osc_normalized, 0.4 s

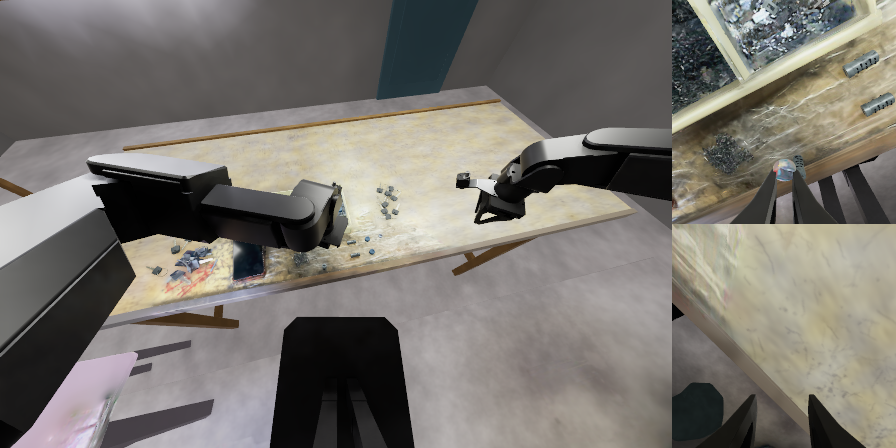R 482 -340 94, 0 0 -100, 91 -41 0, 31. L 413 58 78, 1 -1 -100, -33 -95 1, 9. Base. Camera 220 27 497, 51 0 -86, 0 -100 0

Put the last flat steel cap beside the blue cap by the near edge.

[0.000, 0.000, 0.000, 0.000, 0.000, 0.000, 0.36, 0.014, -0.312, -0.021, -0.001, 0.011, -0.287, 0.95, 0.000, 0.000, 0.000]
